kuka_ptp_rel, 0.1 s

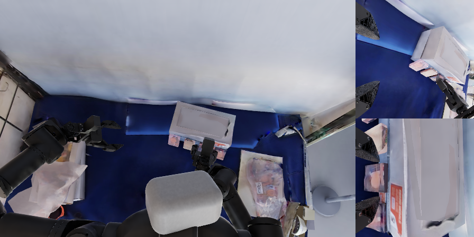R joints 4 -16 28 -122 -58 43 -70, 400 -119 60, 63 -14 -76, -22 -97 0, 66. L joints 79 94 54 -107 49 3 -43, 399 266 173, 19 -70 -69, -97 -26 0, 77. Camera 66 7 1240, 38 1 -93, 5 -100 1

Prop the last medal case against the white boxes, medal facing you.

R: PTP_REL {A1 1.66, A2 -2.71, A3 -1.19, A4 -4.34, A5 -2.90, A6 2.43, A7 -0.30}
R: GRIP(66.2)
L: GRIP(77.6)
